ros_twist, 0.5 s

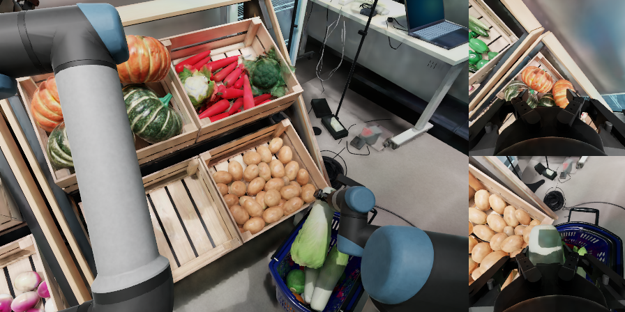R 576 -159 553, 54 5 -84, -33 -90 -27, 71. L 458 608 1201, 65 36 -67, 76 -30 57, 85. Camera -70 142 1459, 69 6 -73, 8 -100 0

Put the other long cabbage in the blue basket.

right_twist: {linear: {x: -0.127, y: -0.091, z: -0.138}, angular: {x: 0.06, y: -0.02, z: -0.18}}
right_gripper: {position: 0.031}
left_twist: {linear: {x: 0.000, y: 0.000, z: 0.000}, angular: {x: 0.00, y: 0.00, z: 0.00}}
left_gripper: {position: 0.085}
